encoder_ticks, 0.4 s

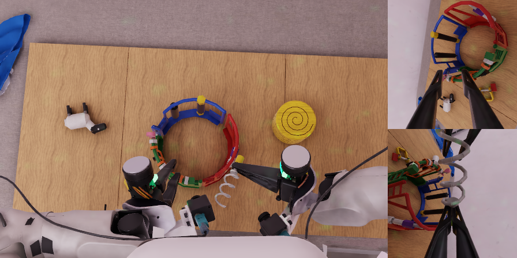R joints -102 -45 145 -29 6 -40 -1, 226 -46 204, 34 90 -27, 45 10 89, 4. L joints -51 47 -77 -49 -11 7 74, 224 52 198, 66 -35 -67, -75 -19 -64, 23. Camera 141 26 1058, 18 0 -98, -3 -100 0
888,1535,3703,1717,2121,1596,2033,4,1469,2585,1171,1493,1919,2130,2889,23

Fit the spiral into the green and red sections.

920,1507,3646,1739,1983,1650,2068,0,1455,2587,1156,1493,1915,2143,2886,24
